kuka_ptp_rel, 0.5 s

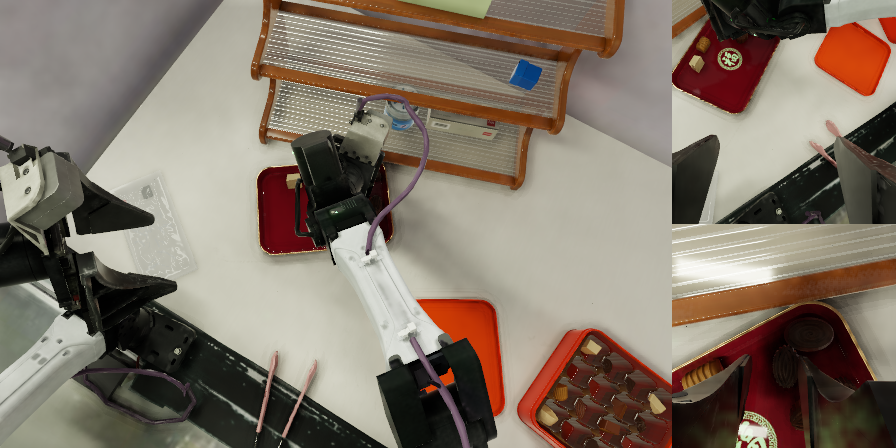R joints 54 140 111 -19 32 32, 423 122 39, 77 12 -63, 14 -99 -2, 34. L joints -2 35 69 -68 35 5, 135 213 319, 71 -56 -44, -50 -83 24, 86. Camera 150 -2 761, 23 14 -96, 51 -86 0

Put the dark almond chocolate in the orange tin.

R: PTP_REL {A1 -0.07, A2 -0.04, A3 -0.06, A4 -0.14, A5 -0.33, A6 -0.05}
R: GRIP(32.6)
